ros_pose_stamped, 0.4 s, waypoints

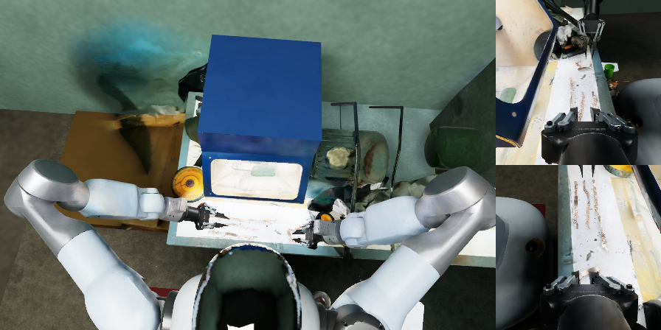R 288 -160 47, 8 50 -86, 100 -7 5, 18. L 315 82 77, 2 -80 -60, -100 1 -5, 24. Camera 17 8 1299, 39 1 -92, 7 -100 2
right_pose: {position: {x: 0.2876, y: -0.1602, z: 0.0474}, orientation: {x: -0.701, y: -0.664, z: -0.208, w: 0.158}}
right_gripper: {position: 0.0182}
left_pose: {position: {x: 0.3151, y: 0.0819, z: 0.0769}, orientation: {x: 0.622, y: -0.644, z: 0.329, w: 0.301}}
left_gripper: {position: 0.0237}

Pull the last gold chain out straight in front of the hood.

right_pose: {position: {x: 0.2724, y: -0.2033, z: 0.0422}, orientation: {x: -0.701, y: -0.626, z: -0.252, w: 0.231}}
right_gripper: {position: 0.0171}
left_pose: {position: {x: 0.2843, y: 0.0032, z: 0.1104}, orientation: {x: 0.581, y: -0.594, z: 0.396, w: 0.390}}
left_gripper: {position: 0.0331}
